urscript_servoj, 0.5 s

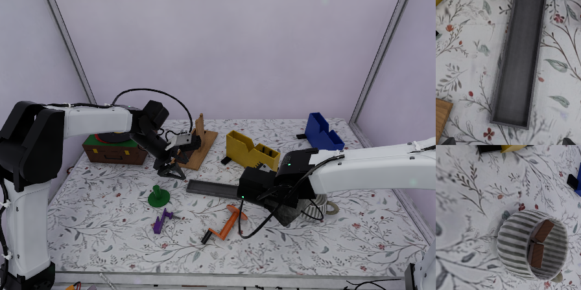R joints 65 98 70 -63 41 29, 225 -176 122, 56 -28 -78, 43 -71 57, 31. L joints -25 117 89 -44 33 60, 373 130 92, -1 -60 -80, -100 0 1, 73. Camera -166 -6 654, 76 3 -65, 3 -100 -2
servoj([1.1392, 1.7099, 1.2235, -1.1021, 0.7137, 0.5039]) # right
rq_move(172) # right
servoj([-0.4320, 2.0410, 1.5479, -0.7599, 0.5776, 1.0530]) # left
rq_move(58) # left

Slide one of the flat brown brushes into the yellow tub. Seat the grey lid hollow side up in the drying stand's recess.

servoj([1.1925, 1.7688, 1.2989, -1.2733, 0.8396, 0.8057]) # right
rq_move(174) # right
servoj([-0.4400, 2.0753, 1.5441, -0.7389, 0.5492, 1.0808]) # left
rq_move(59) # left
